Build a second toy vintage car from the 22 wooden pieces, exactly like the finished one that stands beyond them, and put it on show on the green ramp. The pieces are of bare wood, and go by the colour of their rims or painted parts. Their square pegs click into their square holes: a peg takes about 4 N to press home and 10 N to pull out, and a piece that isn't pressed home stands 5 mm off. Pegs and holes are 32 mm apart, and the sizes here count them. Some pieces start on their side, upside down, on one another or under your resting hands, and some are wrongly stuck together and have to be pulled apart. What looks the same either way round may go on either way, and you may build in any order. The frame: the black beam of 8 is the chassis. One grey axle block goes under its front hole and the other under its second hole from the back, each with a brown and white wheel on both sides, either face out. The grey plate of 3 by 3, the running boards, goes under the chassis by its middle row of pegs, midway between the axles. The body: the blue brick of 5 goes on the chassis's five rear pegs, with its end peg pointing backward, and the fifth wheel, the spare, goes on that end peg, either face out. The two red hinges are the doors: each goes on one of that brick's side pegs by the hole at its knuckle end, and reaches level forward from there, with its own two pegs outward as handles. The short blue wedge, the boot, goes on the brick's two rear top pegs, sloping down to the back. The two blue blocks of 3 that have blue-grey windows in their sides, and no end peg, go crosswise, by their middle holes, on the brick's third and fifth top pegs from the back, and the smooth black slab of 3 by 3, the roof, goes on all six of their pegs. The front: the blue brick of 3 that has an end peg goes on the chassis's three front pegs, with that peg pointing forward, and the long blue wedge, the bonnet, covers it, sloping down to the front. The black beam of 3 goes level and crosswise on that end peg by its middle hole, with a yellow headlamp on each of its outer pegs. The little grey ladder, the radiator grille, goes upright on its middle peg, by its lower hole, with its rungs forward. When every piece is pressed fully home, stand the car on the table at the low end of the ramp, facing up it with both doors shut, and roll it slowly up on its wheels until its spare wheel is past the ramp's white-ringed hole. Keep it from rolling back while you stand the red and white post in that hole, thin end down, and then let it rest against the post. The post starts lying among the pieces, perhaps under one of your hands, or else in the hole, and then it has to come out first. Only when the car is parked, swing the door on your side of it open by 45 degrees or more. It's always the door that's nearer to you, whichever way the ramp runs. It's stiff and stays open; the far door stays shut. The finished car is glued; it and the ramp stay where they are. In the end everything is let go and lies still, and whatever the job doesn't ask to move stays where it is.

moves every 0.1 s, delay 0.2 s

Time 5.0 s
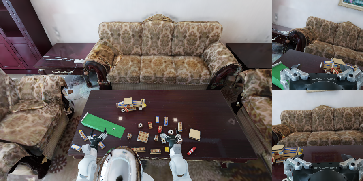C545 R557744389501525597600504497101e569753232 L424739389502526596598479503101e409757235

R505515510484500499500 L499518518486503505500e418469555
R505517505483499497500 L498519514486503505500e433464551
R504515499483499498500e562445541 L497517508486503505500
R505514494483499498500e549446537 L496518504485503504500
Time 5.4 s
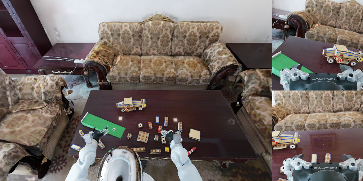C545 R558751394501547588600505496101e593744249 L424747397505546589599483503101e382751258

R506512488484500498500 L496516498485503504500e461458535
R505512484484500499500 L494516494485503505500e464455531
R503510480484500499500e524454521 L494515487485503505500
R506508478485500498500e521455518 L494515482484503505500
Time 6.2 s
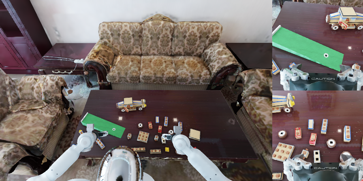C545 R561762380501583556600502495101e618711269 L422760389505580560600494499101e355721282

R503503489493500499500 L497507488492502502500e492478508
R503503491495500500500 L496506489493501503500e493477508
R502503493496501500500 L496506490494501502500
R501503493496501500500 L497506490494501501500
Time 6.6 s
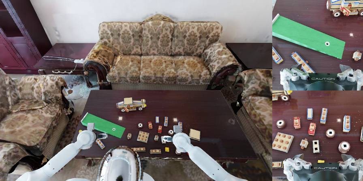C545 R561764375501588547600501495101e620703272 L421763383504587548600497497101e352712286

R500502494496500500500e503487505 L496505492494501502500
R502502495497500499500e503485504 L497504493495501502500
R502501498498500499500 L497503494497500501500
R500502496497500500500 L498503495497500501500
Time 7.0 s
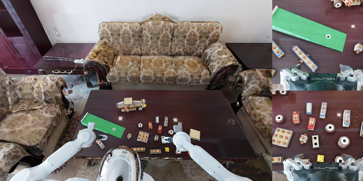C545 R561765372502591541600501494101e621700273 L421765379503591541600499495101e351707289

R501502495497500500500 L498503494496501501500
R501502497e502489501 L498502497e498487504
R502502497498500500500e502489501 L497501499
R502501496498500500500
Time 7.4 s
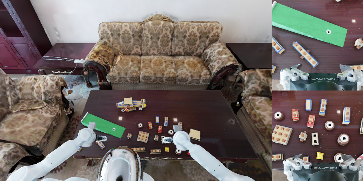C545 R561766370502592538600500495101e621698274 L420766377503593536600499494101e350703290

R501501497
Le499493502
Le499493502
hold
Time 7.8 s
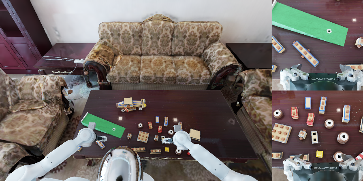C545 R562766369502593537600500495101e622696275 L420766376503593536600500494101e350702291

hold
hold
hold
hold
hold
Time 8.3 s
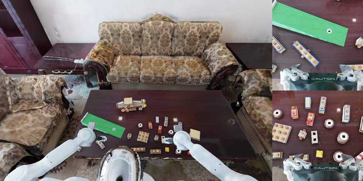C545 R562767369502593536600500495101e622696274 L420767376502593536600500494101e350700291

hold
hold
L497508503499493500460
L494515506498487499460
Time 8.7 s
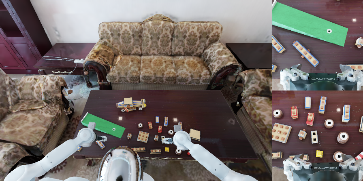C545 R562767369502593536600500495101e622696274 L420767376502593536600500494101e350701291

L493527508496480498460
L488536511495474498468e510515523
L488541512494471498480e512516525
L484540514495469499490
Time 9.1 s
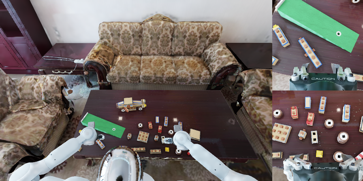C545 R562767369502593536600500495101e622696274 L417774380496594533598498519055e352705296

L488538513496472499500
L488535511497475500500
L491529508498483501500e509506516
L493525506498489500500e505498513
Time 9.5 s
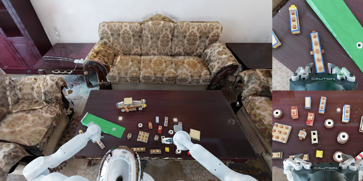C545 R562767369502593536600500495101e622696274 L411789386485596523581498558040e358713304

L494520505499495500500
L497517503
L499510500
L501504499e500497503
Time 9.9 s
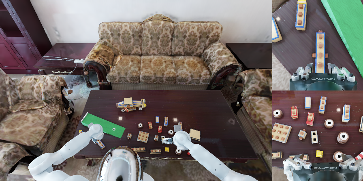C545 R562767369502593536600500495101e622696274 L408798388482596520572499569040e360714309

Le500496503
hold
hold
hold
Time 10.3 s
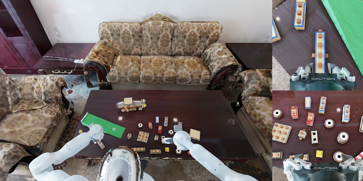C545 R562767369502593536600500495101e622696274 L408800389482596519573500569040e360714309

hold
L499510501
L497519503499500499500
L498517500
L498513501
L499514502e502496507
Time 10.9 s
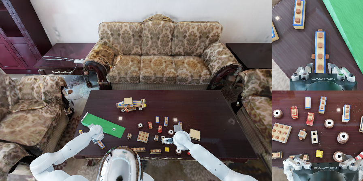C545 R562767369502593536600500495101e622696274 L407804389483597519572500569040e361715310

L498515501e501495507
L497509501
L499507501
L501507501
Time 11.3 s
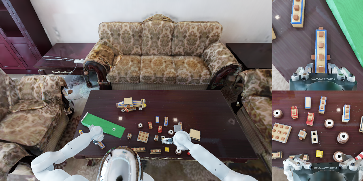C545 R562767369502593536600500495101e622696274 L406810390483597518572500569040e361714311

L500508501
L499508501e501496506
L500508500e501495506
L499506501
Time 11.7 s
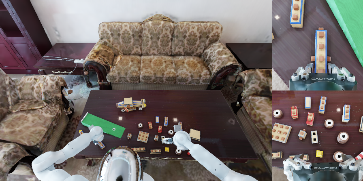C545 R562767369502593536600500495101e622696274 L406812391483597519572500569040e362715311

L500503500499500500460
L501501500500500500460
L501500500500500500470
L501500500500500500470
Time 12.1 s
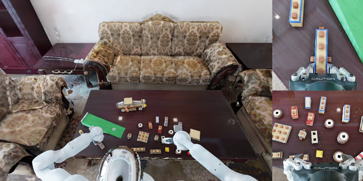C545 R562767369502593536600500495101e622696274 L405814391483597518572500569031e362714313

L501500500500500500470
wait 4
L504490499499504500490
L508479498498508500490
L520471496497520499490
L530468493495531499490
L535468490495535499490
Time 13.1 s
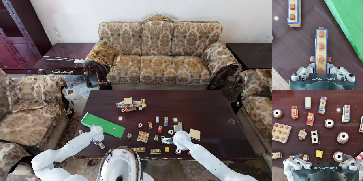C545 R562767369502593536600500495101e622696274 L408809390485597517579502561031e361712313

L536470489495535499490
L535477488495533499490
L535483490496531498490e503484514
L530491491498524498490e503483514
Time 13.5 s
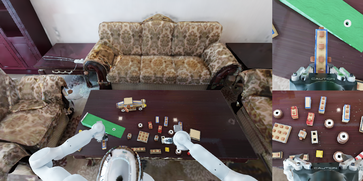C545 R562767369502593536600500495101e622696274 L422797385494599514599504515031e361706315

L521496493499517499490
L518499492498515499490
L516499494499514500490e510451524
L517501492499516500490
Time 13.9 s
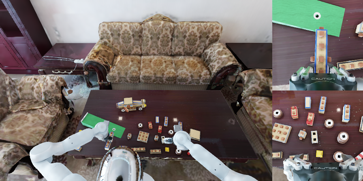C545 R562767369502593536600500495101e622696274 L434794382501599512598501482031e363697322

L521502490499519500490
L527501489499524499490e531446529
L534501486499529498490e538447530
L527500488500525499490
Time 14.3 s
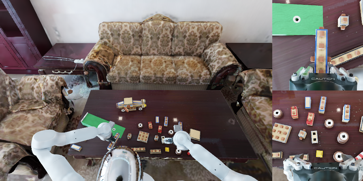C545 R562767369502593536600500495101e622696274 L444793379506599510590499457031e369678332

L521501489500519499490
L528503489501523498490e523486515
L536503488501529497490e529487518
L540508485502533496490
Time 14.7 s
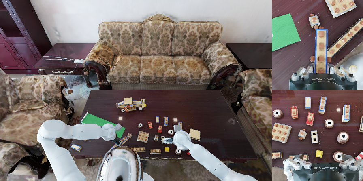C545 R562767369502593536600500495101e622696274 L456794375512599507569497428031e381666340

L541512486504534496490
L538514485503531496490e538495519
L535513488503528496490e541491518
L520514495502519498490
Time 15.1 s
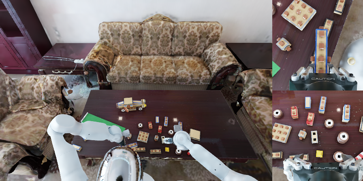C545 R562767369502593536600500495101e622696274 L474797369521598503527497404031e393664347

L512515497501512499490
L504517499501505499490e518503507
L502516499e516502506
L498510501
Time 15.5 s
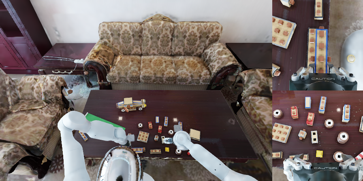C545 R562767369502593536600500495101e622696274 L483803366525597500501500400031e404663353

L500502502
hold
hold
hold
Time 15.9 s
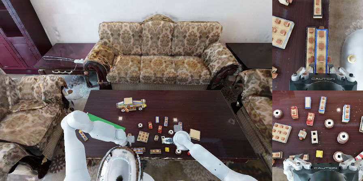C545 R562767369502593536600500495101e622696274 L482806366525597500501500400031e408663354

L505500506
L509500511500500501490
L508499509
L508499508
L506500507
L507499508500499500490
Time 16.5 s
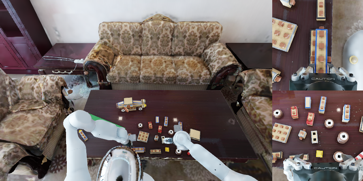C545 R562767369502593536600500495101e622696274 L485806369525597500500500400031e410664355

L506499507e510499502
L505500505e509498502
L504501505
L503501506
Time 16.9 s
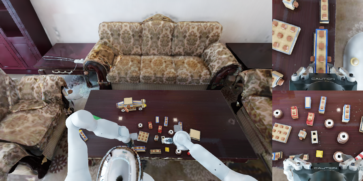C545 R562767369502593536600500495101e622696274 L488806371525597500501500400031e413664356

L504501505
L502501502
hold
hold
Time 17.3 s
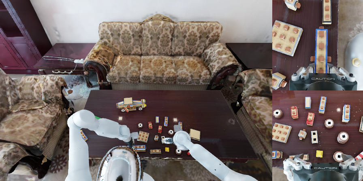C545 R562767369502593536600500495101e622696274 L489807374524597501502500400031e415664356

hold
L501500500499500501490
L501501500
L501502500
L500502499
L499502500
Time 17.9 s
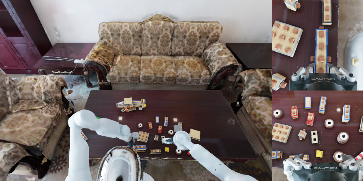C545 R562767369502593536600500495101e622696274 L489807374524597500501499400031e416664356

L499503500
L499503500
L500503500
L500502500
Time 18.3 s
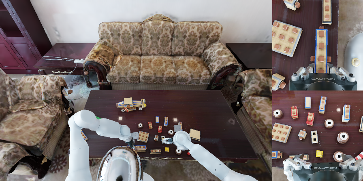C545 R562767369502593536600500495101e622696274 L489808373524597500502499400031e416665357

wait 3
L499502500
L499503500
L499503500
L499503500
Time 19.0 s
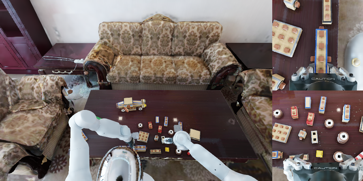C545 R562767369502593536600500495101e622696274 L489809373524597500502499400031e417666357

L499503500
L499502500
L498502500
L498502499
L498502499
L498501499
L498501499
L499501499
L499501500
L499501500
L500501500500500500514
L500501500500500500509
L499501500500500500507
hold
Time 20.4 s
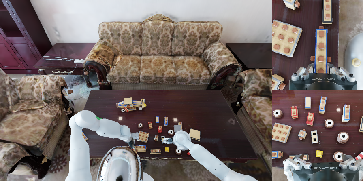C545 R562767369502593536600500495101e622696274 L489809373524597500502499400035e417666357

hold
hold
hold
L498490500
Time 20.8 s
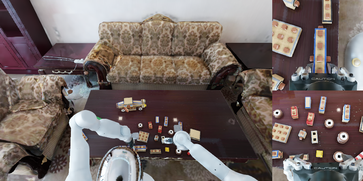C545 R562767369502593536600500495101e622696274 L489809373524597500501499400039e417666357

L495480500
L497473500
L501472498500500501500
L507482498
L509493498500501501500
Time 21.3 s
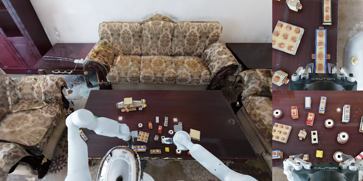C545 R562767369502593536600500495101e622696274 L488802374523597500502500400039e415661355

L507498498
L509497499500501501500
L508497500
L508497500
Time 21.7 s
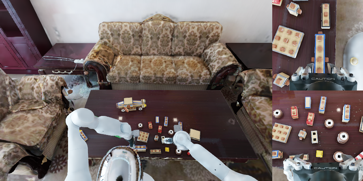C545 R562767369502593536600500495101e622696274 L490798374522598500501500400039e416658355

L504498500e508496500
L502499500e507496500
hold
hold
